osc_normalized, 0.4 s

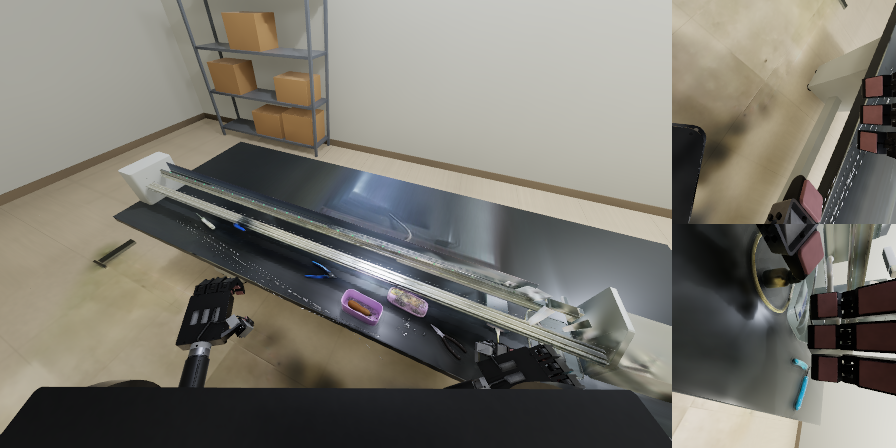R 312 -560 60, 85 -52 3, -52 -84 16, 35, tips -22 93 159, -32 126 155, -38 148 132, -35 167 106. L 426 307 80, 62 -68 -38, -61 -73 31, 90, tips -28 -96 160, 5 -190 194, 4 -213 168, 3 -230 137. Base. Camera 110 0 801, 71 0 -70, 0 -100 0

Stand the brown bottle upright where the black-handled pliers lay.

[0.039, 0.010, -0.086, -0.061, -0.117, 0.056, 0.41, 0.000, 0.000, 0.000, 0.000, 0.000, 0.000, 0.000, 0.000, 0.000, 0.000, 0.000, 0.000, 0.000, 0.000, 0.000, 0.000, 0.000, 0.000, -0.47, 0.000, 0.000, 0.000, 0.000, 0.000, 0.000, 0.000, 0.000, 0.000, 0.000, 0.000, 0.000, 0.000, 0.000, 0.000]
